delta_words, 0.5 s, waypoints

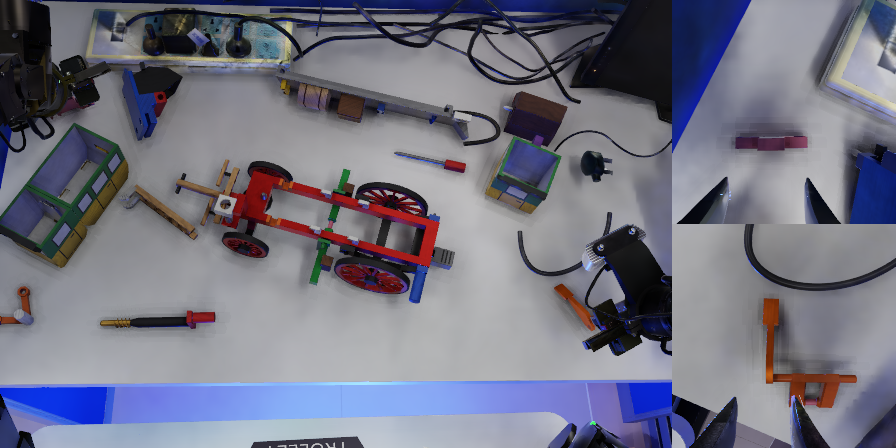R 388 780 207, -12 96 24, 89 0 46, 33. L -333 783 499, -15 87 48, 90 -8 42, 46. Camera 856, 5 92 38, 100 -6 0

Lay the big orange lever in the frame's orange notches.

R left 5 down 43 away 11 cw 1 tipleft 1 open 1 L right 1 down 2 away 3 cw 1 open 1
